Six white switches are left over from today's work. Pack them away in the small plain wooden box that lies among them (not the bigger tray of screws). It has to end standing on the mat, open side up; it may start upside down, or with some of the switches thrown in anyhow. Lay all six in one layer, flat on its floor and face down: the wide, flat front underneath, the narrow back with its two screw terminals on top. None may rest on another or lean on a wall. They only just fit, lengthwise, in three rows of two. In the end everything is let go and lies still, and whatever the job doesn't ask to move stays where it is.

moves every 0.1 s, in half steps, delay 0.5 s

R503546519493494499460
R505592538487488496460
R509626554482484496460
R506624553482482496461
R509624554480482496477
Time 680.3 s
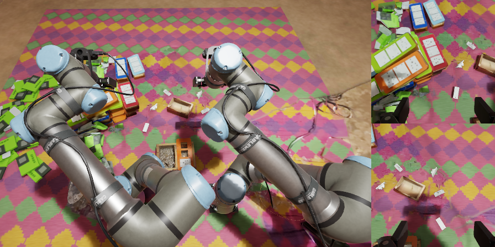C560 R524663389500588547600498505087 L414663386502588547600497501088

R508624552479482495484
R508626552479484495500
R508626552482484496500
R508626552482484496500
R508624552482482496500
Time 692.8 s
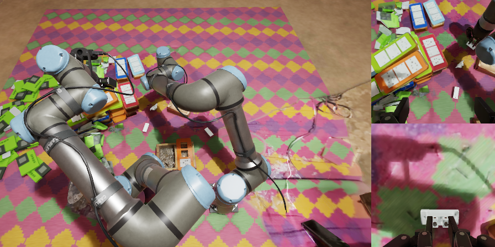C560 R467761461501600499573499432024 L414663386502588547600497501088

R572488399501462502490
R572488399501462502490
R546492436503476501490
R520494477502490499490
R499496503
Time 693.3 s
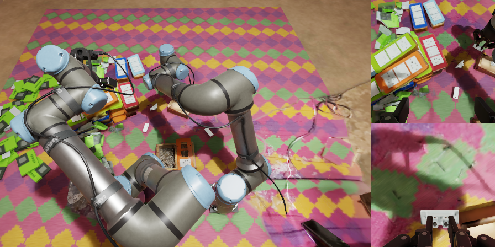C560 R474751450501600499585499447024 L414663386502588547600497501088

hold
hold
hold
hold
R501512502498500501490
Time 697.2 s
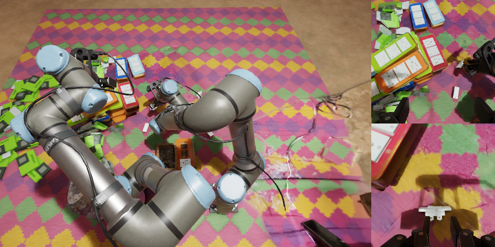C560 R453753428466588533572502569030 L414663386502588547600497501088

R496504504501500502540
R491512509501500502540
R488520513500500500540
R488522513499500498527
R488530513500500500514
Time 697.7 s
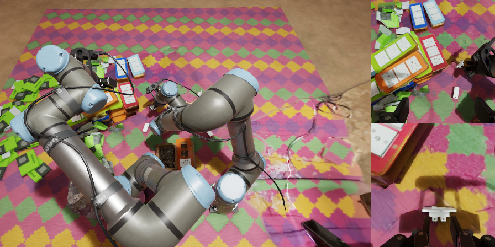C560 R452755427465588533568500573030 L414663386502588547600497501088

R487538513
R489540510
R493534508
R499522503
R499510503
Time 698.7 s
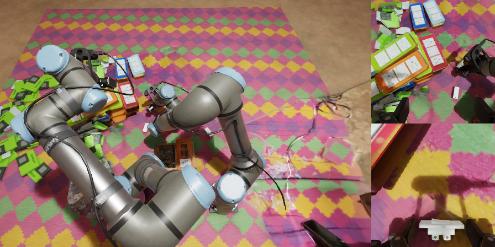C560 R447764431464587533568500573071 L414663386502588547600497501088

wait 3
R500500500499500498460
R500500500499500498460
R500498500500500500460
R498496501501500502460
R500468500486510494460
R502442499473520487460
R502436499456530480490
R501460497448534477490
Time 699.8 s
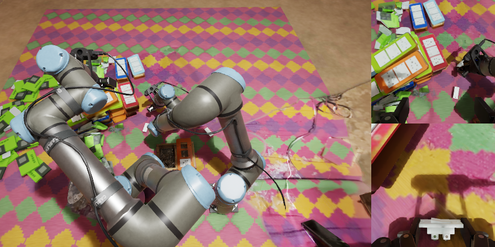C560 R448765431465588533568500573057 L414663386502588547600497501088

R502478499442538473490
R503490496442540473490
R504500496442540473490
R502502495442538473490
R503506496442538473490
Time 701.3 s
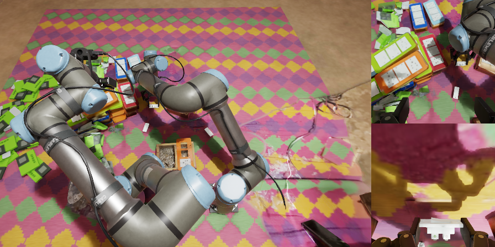C560 R448762429502582442600500505057 L414663386502588547600497501088

hold
R500502500500500500514
R500500500500500500514
R501498502525500501514
R500496504548500503511
R500486504566498503500
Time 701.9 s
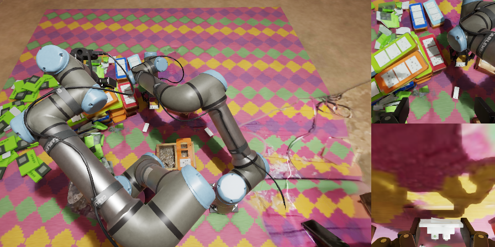C560 R448764429502581441600499503057 L414663386502588547600497501088

R496482506564498503500
R498484505564500503500
R498484505564500503500
R497486504541500502500
R498490501518500500500
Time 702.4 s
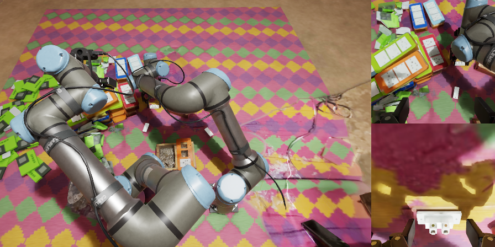C560 R449765430502590457600499503071 L414663386502588547600497501088

R498496501
hold
hold
R498496505
R497494513
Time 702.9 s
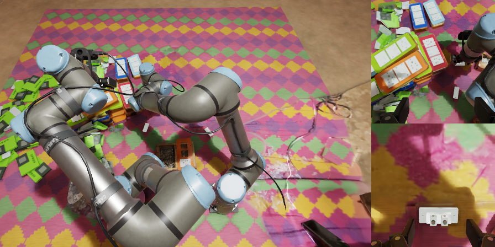C560 R449762431501600499600499504071 L414663386502588547600497501087

R496494511
R500498504
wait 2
R500502500500500500460
R500502500500500500460
R500502500500500500460
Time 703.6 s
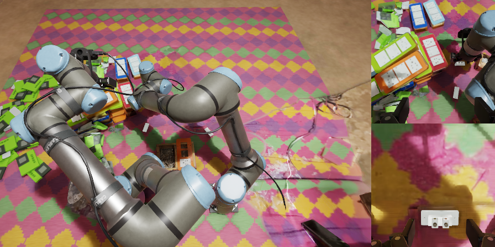C560 R448761432500600499600500503071 L414663386502588547600497501087

R500502500500500500460
R500502500500500500462
R500500500500500500469
R500474500500502500476
R500448500500506500476
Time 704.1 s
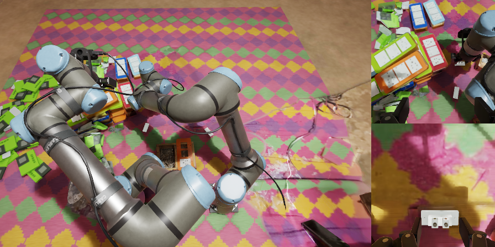C560 R448761432500600499600500503046 L414663386502588547600497501087

R515424499500510500476
R532418497500514500490
R576442491500518500490
R606470485501522502490
R628492483501524502490
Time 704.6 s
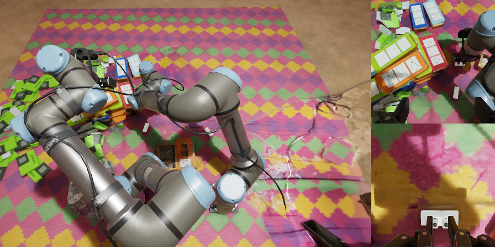C560 R448760432501600499600499503023 L414663386502588547600497501087

R625492482501524502490
R627494481500522500490
R627494481502522499490
R614504485503526501490
R599516488503530501490
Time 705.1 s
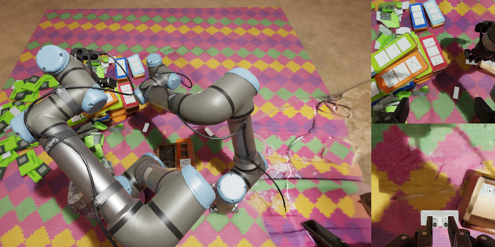C560 R463748430501600499599499490023 L414663386502588547600497501087

R557514494501520502490
R523502497500508500490
R498494501
R498494501
R498496501
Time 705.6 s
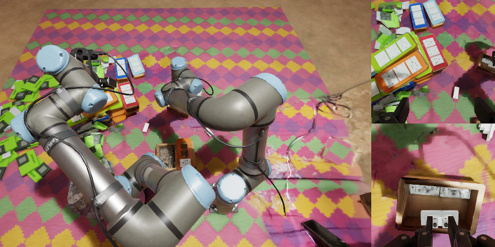C560 R491749426501600499596499471023 L414663386502588547600497501087

R498496501
R498496501
hold
hold
hold
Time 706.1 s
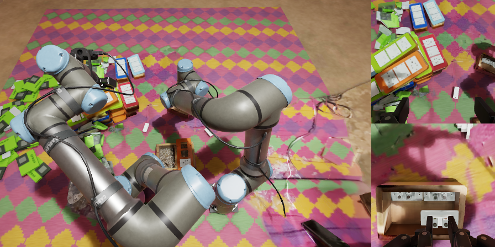C560 R496750425501600499594499465023 L414663386502588547600497501087

hold
R500518500
R498536501
R500546500497500499490
R504544500
R506532499
R507524501
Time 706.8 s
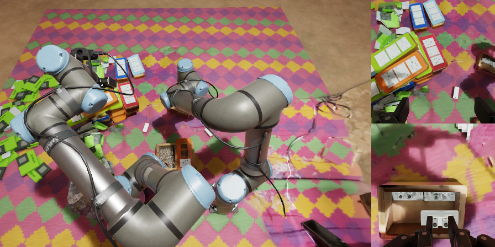C560 R496750425500600499594499465023 L414663386502588547600497501087

R506518499
R504518500
R504514498
R504508498
R504506498
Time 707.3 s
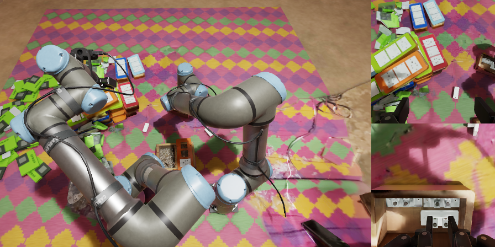C560 R496757425501600499594499465023 L414663386502588547600497501087

R502504499
R502504499
R502504499
R502504499
hold
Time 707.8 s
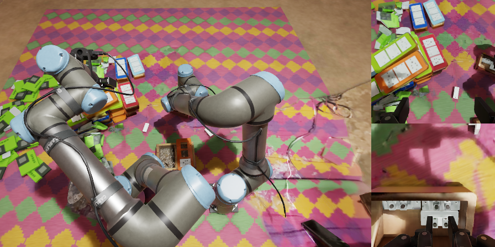C560 R496759425501600499594499465023 L414663386502588547600497501087

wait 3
R500500500500500500514
R500500500500500500507
R500488500500500500507
R500476500
R504462504486478494500
R507456510472454489500
R519470529462438486500
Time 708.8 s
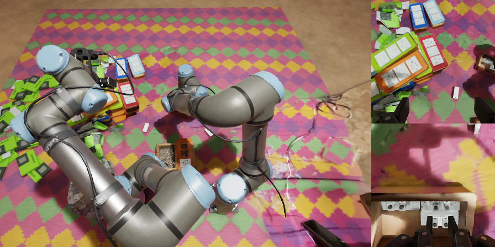C560 R497760425501600498594499465023 L414663386502588547600497501087

R531488540461438484500
R541500555461438484500
R544500556461438484500
R544502556461438484500
R544502556461438484500
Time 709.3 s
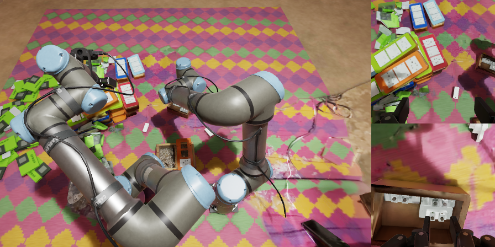C560 R498754426507599488598491483030 L414663386502588547600497501087

R542502557461438484500
R545502558461438484500
R543502559461438484500
R543500559461438484500
R540502558461438484500
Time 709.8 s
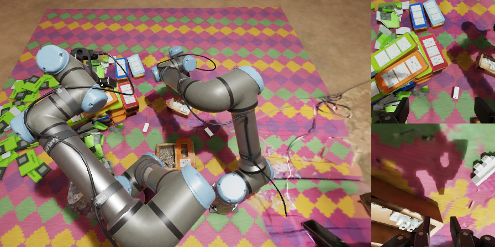C560 R507753438531589466592482536030 L414663386502588547600497501087

R540500558461438484500
R523500538475460490500
R508500516489484496500
hold
hold
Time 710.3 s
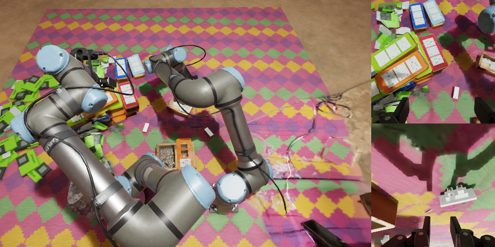C560 R518754451559572463560491579030 L414663386502588547600497501087

hold
hold
R499506498500500500540
R499512498500500500540
R500518496500500500540
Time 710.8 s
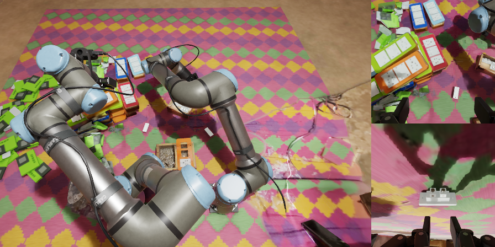C560 R522754457571563468541500591030 L414663386502588547600497501087

R500518496500500500527
R500528496500500500514
R498534496
R498538496
R499534498
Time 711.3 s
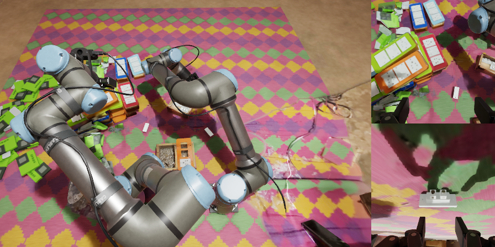C560 R522755457571563468541500591050 L414663386502588547600497501087

R500520500
R500510500
R499500498
hold
R499500498500500500460
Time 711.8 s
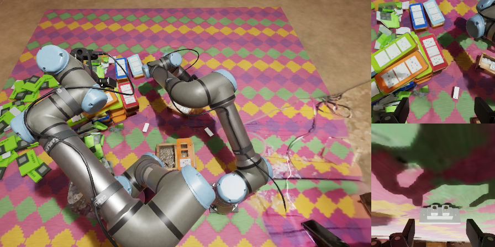C560 R522761457570563468541500591071 L414663386502588547600497501087

R498500501500500500460
R498500501500500500460
R498498501500500500460
R499474498513508513460
R497448499530516528460
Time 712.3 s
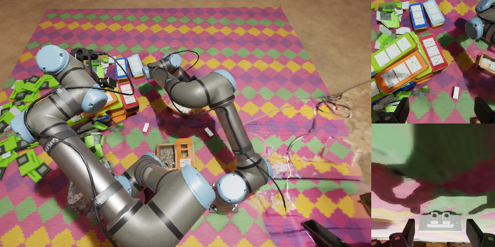C560 R522763457570563468541500591071 L414663386502588547600497501087

R499444503546524542490
R500460504549528545490
R499482503551528548490
R497486504551528548490
R499494503551528548490
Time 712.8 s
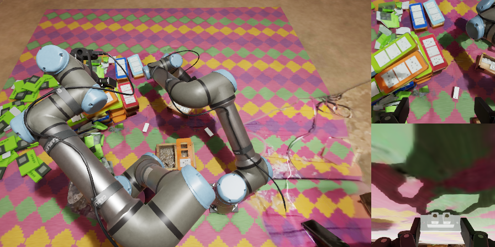C560 R521763456569565468542500591056 L414663386502588547600497501087

R500492504551530548490
R500496504551530548490
R500496504551528548490
R500500504551528548490
R500502504551528548490
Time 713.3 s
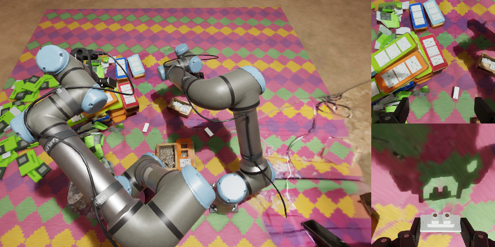C560 R520755457532594491565485575056 L414663386502588547600497501087

R500522504548528547490
R500538504547528544490
R501546502530520529490
R502540499518512518490
R501522502507502505490
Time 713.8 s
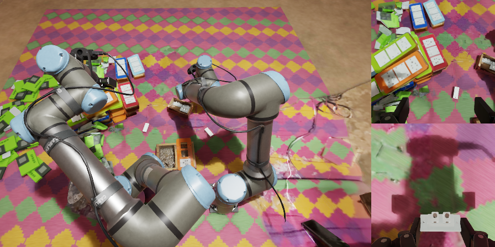C560 R520756458496596527585489551056 L414663386502588547600497501087

R503512501
hold
hold
hold
R503498501500502500514
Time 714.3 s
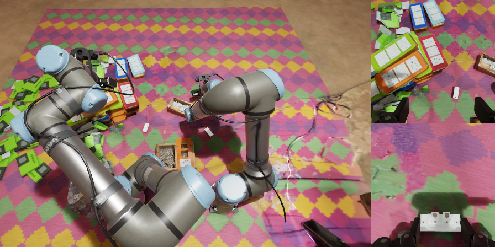C560 R519763458479582554593500536056 L414663386502588547600497501087

R501498502500502500514
R500496500478500491514
R499494498455500482511
R500484500439500477500
R499486498439500477500
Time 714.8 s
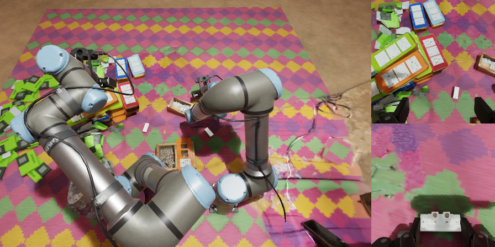C560 R520764458479581554593500536056 L414663386502588547600497501087

R500484500440500479500
R499488498442500478500
R499496498462500486500
R500498500484500495500
hold
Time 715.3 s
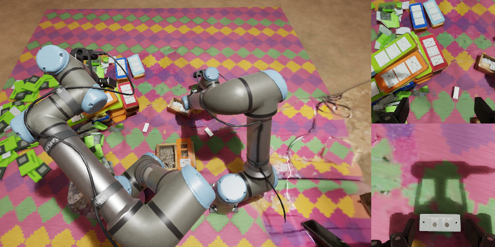C560 R520764458489595530594500535070 L414663386502588547600497501087

hold
hold
hold
R502500499500502500460
R502498499500504500460
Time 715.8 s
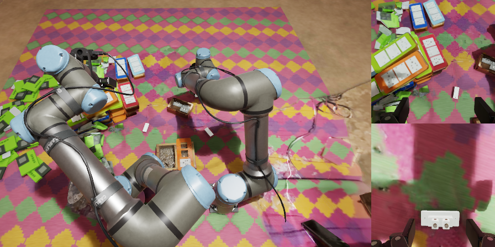C560 R520762458500600499594500535070 L414663386502588547600497501087

R502498499500502500460
R500496500500500500460
R500496500500500500463
R500496500500502500470
R498468501502508499476
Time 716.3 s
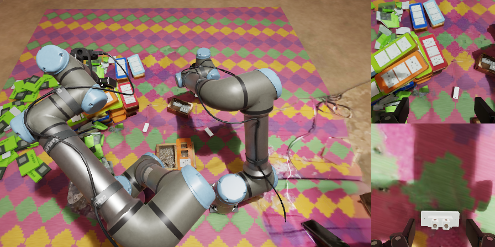C560 R520762458500600499594501535062 L414663386502588547600497501087

R497442499502514499476
R466436477502530499476
R435450455500542500490
R405474431500550500490
R400488425500550500490
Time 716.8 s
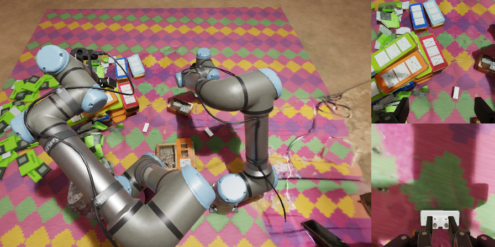C560 R520761457500600499594501534024 L414663386502588547600497501087

R392498420500550500490
R392496420500550500490
R391496421499550498490
R393496422500550500490
R433498451500532500490
